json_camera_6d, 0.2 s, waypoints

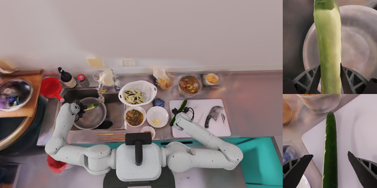R 306 147 1312, 18 -10 98, 82 57 -9, 73. L -492 126 1447, 8 6 99, 23 97 -8, 31. Camera 1537, 1 -45 -89
{"right": {"position": [0.306, 0.147, 1.312], "rotation": [0.547, -0.817, -0.184, 0.818, 0.568, -0.089], "gripper": 0.073}, "left": {"position": [-0.492, 0.126, 1.447], "rotation": [0.969, -0.240, -0.065, 0.235, 0.969, -0.081], "gripper": 0.031}}

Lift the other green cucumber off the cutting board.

{"right": {"position": [0.306, 0.148, 1.313], "rotation": [0.548, -0.815, -0.189, 0.817, 0.570, -0.088], "gripper": 0.074}, "left": {"position": [-0.477, 0.129, 1.480], "rotation": [0.986, -0.122, 0.112, 0.130, 0.989, -0.069], "gripper": 0.000}}
